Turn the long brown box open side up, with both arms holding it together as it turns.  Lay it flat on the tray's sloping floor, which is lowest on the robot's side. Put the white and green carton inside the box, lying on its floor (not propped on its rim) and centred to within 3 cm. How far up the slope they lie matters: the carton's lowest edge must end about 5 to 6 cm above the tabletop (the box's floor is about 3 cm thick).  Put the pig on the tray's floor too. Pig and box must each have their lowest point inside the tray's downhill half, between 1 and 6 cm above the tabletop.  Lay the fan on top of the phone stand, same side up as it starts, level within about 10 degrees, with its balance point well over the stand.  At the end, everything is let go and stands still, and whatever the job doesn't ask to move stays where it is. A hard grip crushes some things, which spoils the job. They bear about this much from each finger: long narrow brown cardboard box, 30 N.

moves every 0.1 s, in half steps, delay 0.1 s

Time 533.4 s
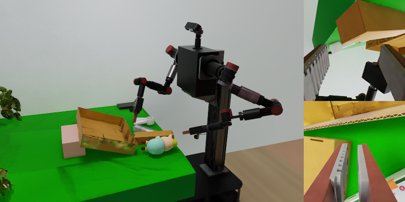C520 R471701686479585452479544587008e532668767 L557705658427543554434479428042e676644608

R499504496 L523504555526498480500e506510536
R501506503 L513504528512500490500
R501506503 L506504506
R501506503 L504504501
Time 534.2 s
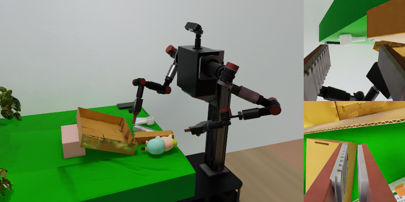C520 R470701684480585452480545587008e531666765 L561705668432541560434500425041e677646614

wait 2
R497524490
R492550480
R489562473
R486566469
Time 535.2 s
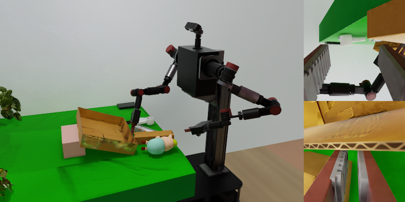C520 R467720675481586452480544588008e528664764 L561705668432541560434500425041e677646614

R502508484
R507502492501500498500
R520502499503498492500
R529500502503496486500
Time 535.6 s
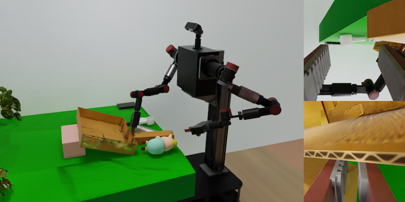C520 R468721672482586452481545587008e527663762 L561705668432541560434500425041e677646614

R535500504504496482500
R537500505504494482500
R535500504505494485500
R533500503505494485500
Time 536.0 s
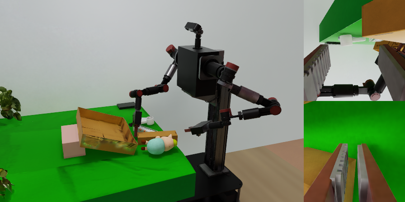C520 R475721674495589455483543589008e525661761 L561705668432541560434500425041e677646614

R519500500503496492500
R504500499
hold
hold
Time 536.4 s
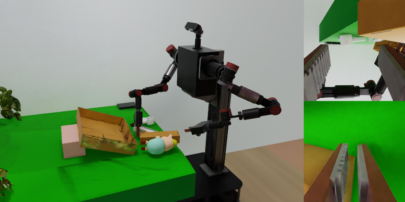C520 R478721674499590456484543589008e524659760 L561705668432541560434500425041e676646614

R493498495501500496500 L483512500508498507500
R487496489502500494500 L468524499514496515500
R492488476503502491512 L465542496515494516500
R501484467505502485512 L467554499518494515500
R505484468504500484514 L475548499512496508500
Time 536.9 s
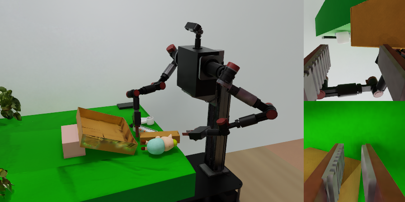C520 R477720670506591459488541590020e517652756 L556715668427528562435499424041e670654614

R506486472505500487509 L488540498
R514492486503500492500 L486522497
R520494497 L477504498
R515500501 L486498497
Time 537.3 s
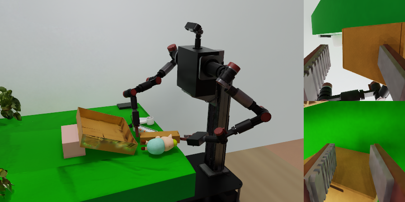C520 R478718666510591460490541591028e511644753 L553720668426526562436500423041e667660620

R506500502 L494500498
R504500501
R504500499
R504502499
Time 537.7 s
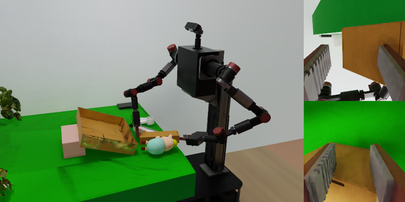C520 R478717666509591460490541591028e513645753 L553720669426526563435500424040e666660619

R504502499
R504500499
R504500501
R508484501 L496482499
R511466500 L494464498
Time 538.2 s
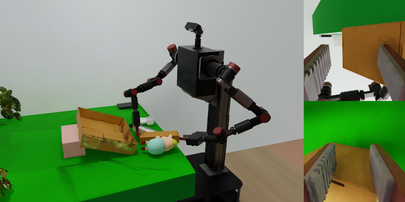C520 R478717666509591460491541591028e513646753 L553719669427526563435500424040e666660618

R506442508500504500500 L492442493500502500500
R501426515500510500500 L491426488499504502500
R494420540501526498500 L476418477499512502500
R483416564501540498500 L459414466500518500500
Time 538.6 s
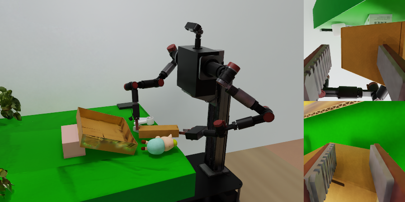C520 R477703669505591459497541591028e517649754 L551706667429526565433502426040e666656608

R482424581498548493500 L440420461497522503500
R482430585497550490500 L429426460497522503500
R487440589493554489500 L414432461494524504500
R492446588487556489500 L402438465491526507500
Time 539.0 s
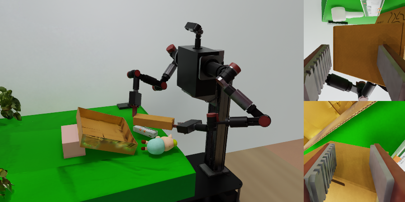C520 R471687687493591458531542585028e523656757 L538691659440526575422502437039e649653586

R498460582482554491500 L392448470490526511500
R504468578479554493500e549540530 L388456475489526513500
R511480570478554496500e563542531 L385466484492526516500
R516490563478552501500 L382474492494526517500
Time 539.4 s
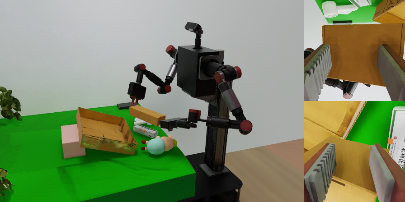C520 R470679706478585452563550559028e533664762 L516683652453529583412493453039e621656576

R519498547480544501500 L396482501496522516500
R521500535483536505500 L411486506499520515500
R520502522489526507500 L436492507500516511500
R517500511492520504500 L454490509501512509500
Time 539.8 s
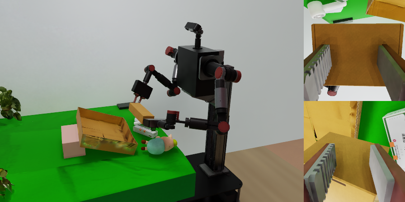C520 R473679717460578451577557529028e550670767 L495681651462527589408482466039e595659580

R512500502495508502500e522508516 L478494507502506505500
R508498496e500508513 L494494504
R505498493 L499496504
R505498491 L499498504
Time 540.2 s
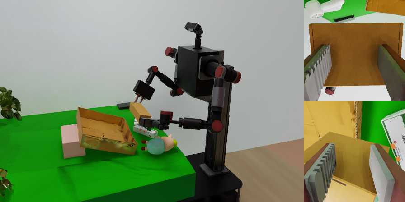C520 R474680718456576453577559522028e556671770 L491680651466526590407478471039e587659582

R505498493 L501496504
R505498493 L501496503
R505498491
R506498494 L501498504
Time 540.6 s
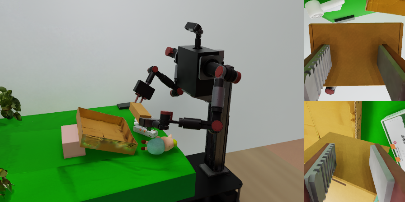C520 R474680718455576453577559522028e556671771 L491680651466526590407478471039e587659583

R506496494 L501498504
R505496491 L499496502
R505498493 L499496502
R505498493 L501498504
R505498493 L501498504
R505500493492494506500 L499496502500502506500
R504500495485490512500 L500496500499502515500
R506502496479484516500 L502498501499500521500
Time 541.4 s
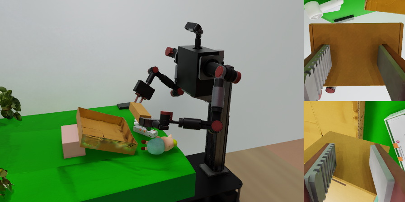C520 R474679718454573449575563522028e558672774 L491680651465525590408474472039e588659583

R506504496474480520500 L501498503499502527500
R503506497473480522500 L501498503498502529500
R503506497475480521500 L501498504499502527500
R506506496475478521500 L501498504499504527500
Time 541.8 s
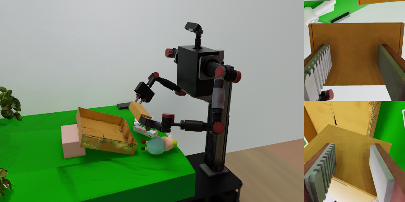C520 R473680717452554431561577518028e565677789 L491680651461520590415455474039e590663586

R506506496477476522500 L501496503499504527500
R503506497479476522500 L501496504499502527500
R503506497479476524500 L501498504497502526500
R503506497481476523500 L501498503497504526500
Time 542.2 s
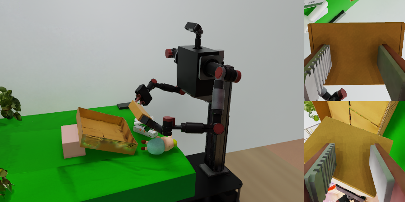C520 R473680717458530414541591512028e565681807 L491680651459514590428435477039e591666590

R503504497481474523500 L501496503498506529500
R503504497483474524500 L501496504498504529500
R501502496485474524500 L501496504497504526500
R502502494487474525500 L501496504497506526500
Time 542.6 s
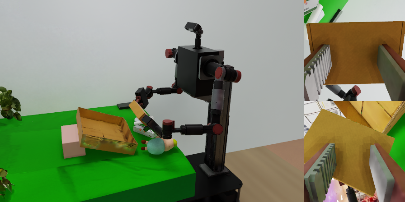C520 R473681716469515406524597507028e559682816 L491680651460509591441421482039e590668593

R502500494487474525500 L501498504497506526500
R502500494488472528500 L499496502494504528500
R500500494490472528500 L499496502494504528500
R500498494490472528500 L499498502494506528500
